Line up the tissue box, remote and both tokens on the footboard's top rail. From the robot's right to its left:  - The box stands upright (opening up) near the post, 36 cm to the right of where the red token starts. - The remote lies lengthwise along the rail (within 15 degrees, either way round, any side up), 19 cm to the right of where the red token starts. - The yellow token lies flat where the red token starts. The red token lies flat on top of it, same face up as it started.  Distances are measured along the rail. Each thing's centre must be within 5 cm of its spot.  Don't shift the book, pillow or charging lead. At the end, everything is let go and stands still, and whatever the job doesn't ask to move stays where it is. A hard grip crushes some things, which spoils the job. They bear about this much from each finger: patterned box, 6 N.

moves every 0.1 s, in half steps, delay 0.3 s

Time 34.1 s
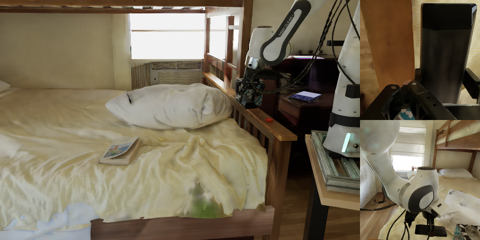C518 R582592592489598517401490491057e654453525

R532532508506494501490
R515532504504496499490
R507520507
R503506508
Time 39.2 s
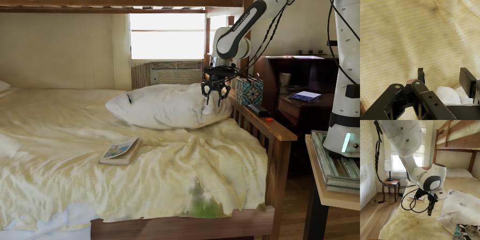C518 R536596589489599495403490520050e624463537

R307614498489508498500
R317618499492504498500
R330620500494502499500
R354610501
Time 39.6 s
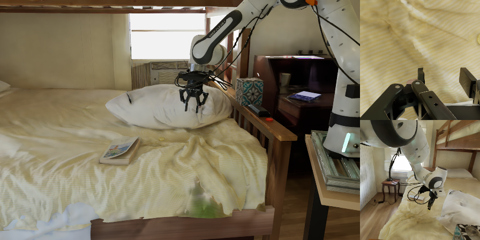C518 R511604588489599488405493530050e606478544

R374600502
R403582499
R425568499
R452552496
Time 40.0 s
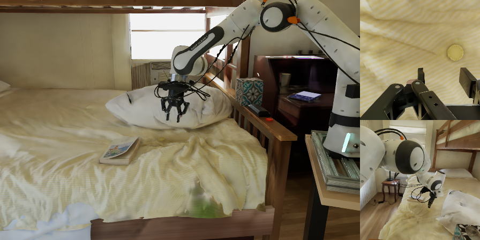C518 R490616589488598486405493531050e593498548

R470540494
R482534491
R489530488
R496530486
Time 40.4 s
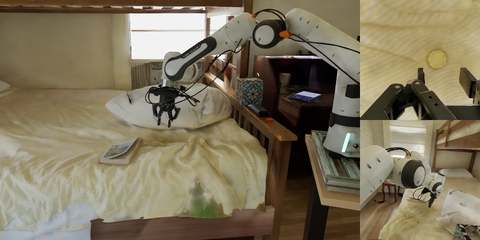C518 R480622590487598485405492532050e588511550

R497530485
R498530487
R497522492
R498512497
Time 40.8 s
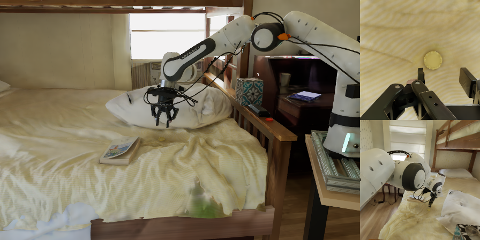C518 R479623590487598485405493532050e587514550

hold
R502494503
R502492503
R504494502
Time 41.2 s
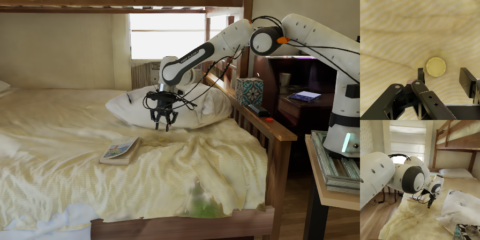C518 R478627588489598485405494531050e586518549

R503496498
R503498498
R505498497
R503498498
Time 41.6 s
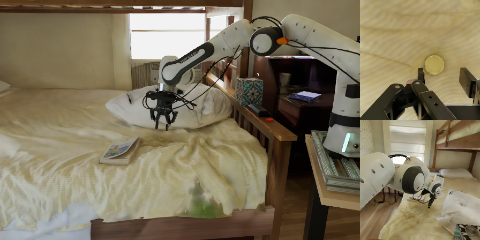C518 R478626589489598486405494531050e586518549

R503498498
R503498498
R503498498
R503498498
R503498498
R503498498
R503498498
R502498496
R501498497
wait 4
